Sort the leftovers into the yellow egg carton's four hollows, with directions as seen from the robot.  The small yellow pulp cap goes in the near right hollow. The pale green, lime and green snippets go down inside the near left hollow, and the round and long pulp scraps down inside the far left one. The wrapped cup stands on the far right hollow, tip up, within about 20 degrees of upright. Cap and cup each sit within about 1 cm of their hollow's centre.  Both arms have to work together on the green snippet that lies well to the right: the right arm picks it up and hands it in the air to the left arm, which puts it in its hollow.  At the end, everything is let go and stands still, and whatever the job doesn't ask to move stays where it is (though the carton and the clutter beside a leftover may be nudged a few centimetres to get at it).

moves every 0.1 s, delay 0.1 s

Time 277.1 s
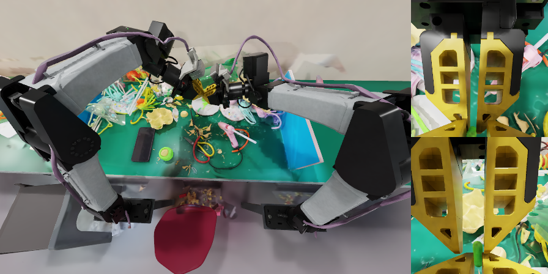C566 R497593334405528513513499599005 L495592335579561490490497401013

R500502499 L498504502
L498504502
L498504502
L499504502
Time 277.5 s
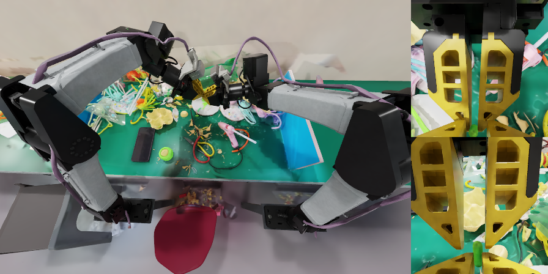C566 R497594334405528513513500599005 L495592335579561490490497401013

L500503501
L501503501
L501502500
hold
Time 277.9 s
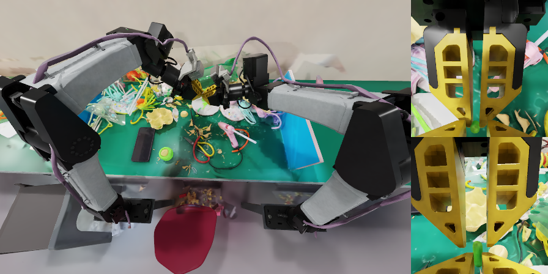C566 R497594334405528513513500599005 L495593335579561490489498401013

hold
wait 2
L501500502500500500495
L501500502500500500495
L500499502501500500495
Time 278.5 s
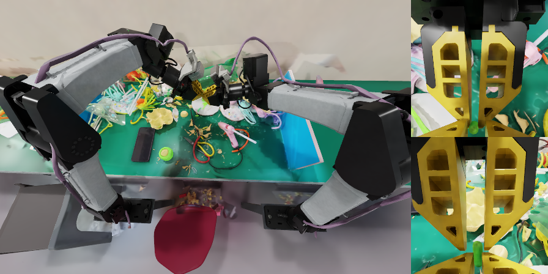C566 R497594334405528513513500599005 L495593335579560489489497401009

L500497501501500500495
L501497501501500500495
L501497501
L501497501
L501497501
